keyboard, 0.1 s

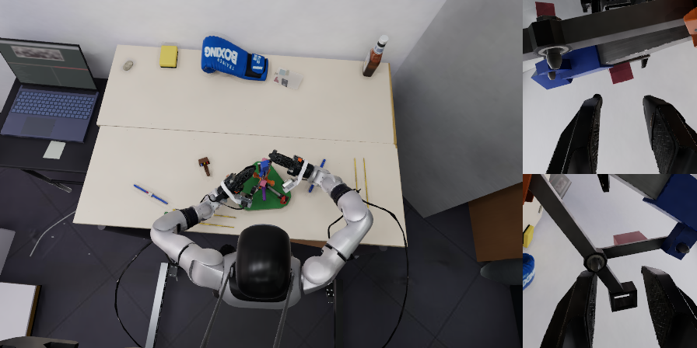R 47 872 368, -92 -12 36, -8 -86 -50, 32. L -15 890 332, 76 -39 52, 4 82 56, 30. Camera 1079, 1 94 33, 100 -1 0

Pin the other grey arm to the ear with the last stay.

L> a10 f1 s4 k1 q2 l4 x6
